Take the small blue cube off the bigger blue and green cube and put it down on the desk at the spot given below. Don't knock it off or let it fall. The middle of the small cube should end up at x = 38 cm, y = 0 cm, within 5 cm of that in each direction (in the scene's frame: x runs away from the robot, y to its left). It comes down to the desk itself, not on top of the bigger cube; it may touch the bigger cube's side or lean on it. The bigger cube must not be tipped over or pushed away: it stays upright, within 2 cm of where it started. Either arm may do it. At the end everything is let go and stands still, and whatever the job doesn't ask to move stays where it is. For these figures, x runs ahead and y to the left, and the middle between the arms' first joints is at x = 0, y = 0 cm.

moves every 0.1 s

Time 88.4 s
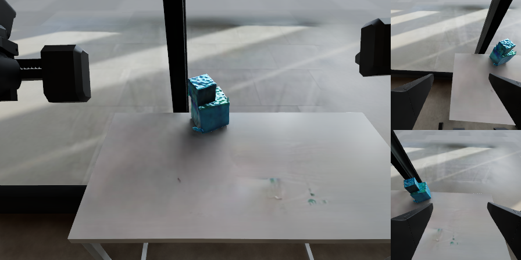C545 R567544334496560580600499506087 L440550324494565576600501507087

R493504505500499500500
R487508509499498500500
R475515517499495500500
R468519522499494500500
R456525529498492499500
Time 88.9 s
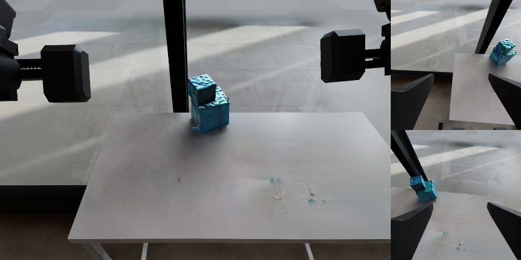C545 R556551341490561578599499514086 L440550324494565576600501507086

R449527533498491499500
R446529535498491500500
R446528535499491500500
R446529535498490500500
R446529535498490500500
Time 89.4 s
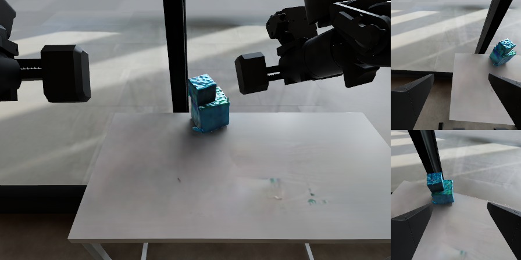C545 R529567358478564573595499530086 L440550324494565576600501507086

R448529536499491500500
R448530537499491500500
R456528534499491500500
R464524529499492500500
R477518522499495500500
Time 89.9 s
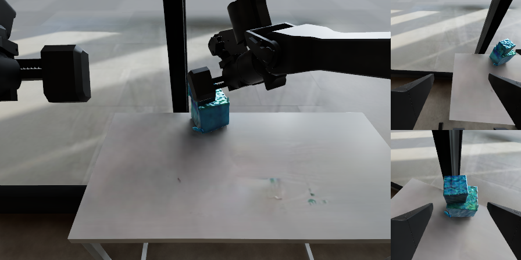C545 R507582373468567567590500544086 L440550324494565576600501507086

R485513516499496500500
R494507508
R498501503
hold
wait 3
R495505506
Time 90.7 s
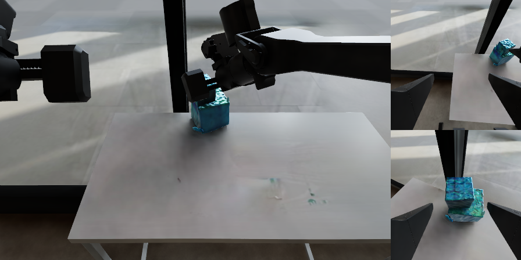C545 R504584376466567566589500546086 L440550324494565576600501507086

R492511512500499500500
R489517518500498500500
R488521521500498499500
R489519520
R491516518
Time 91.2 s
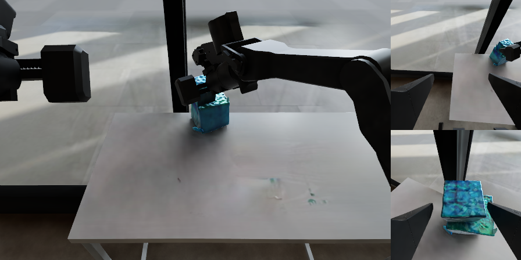C545 R499593385465567565588500548086 L440550324494565576600501507086

R493511512500500501486
R496508507500500500486
R498504504500500500460
R499502501500499500460
R499500500500500500460
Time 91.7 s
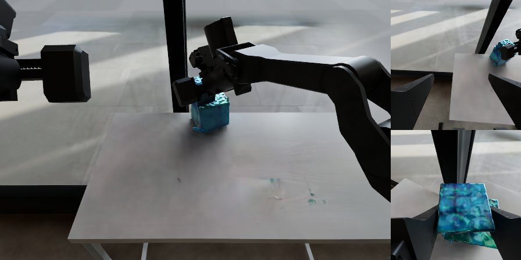C545 R498596388464567565588500548052 L440550324494565576600501507086

R500501499500500500460
R500500500500500500460
R500500500500500500460
hold
hold
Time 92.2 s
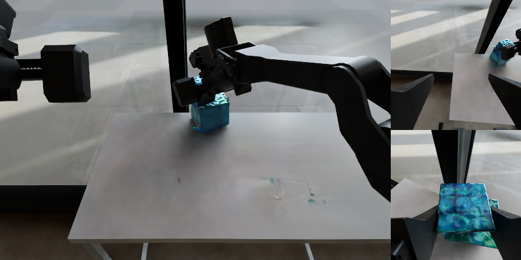C545 R497596388464567565588500548052 L440550324494565576600501507086

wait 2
R500493498
R500485497
R500479485
R501476473
R503487456
